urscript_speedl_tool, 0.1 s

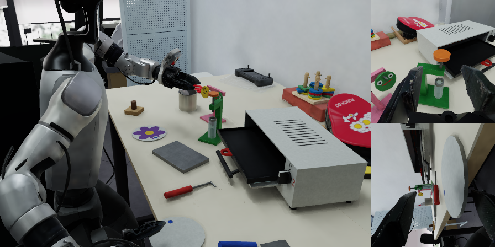R -50 491 516, 71 9 70, -7 100 -6, 67. L 26 334 1004, 90 18 -40, -40 -2 -92, 49. Camera 510, 0 42 91, 100 0 0

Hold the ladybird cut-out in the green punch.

speedl(in_tool([0.001, 0.027, 0.006, 0.23, -0.06, -0.04]), a=5) # right
rq_move(52) # right
speedl(in_tool([0.000, 0.000, 0.000, 0.00, 0.00, 0.00]), a=5) # left
rq_move(101) # left
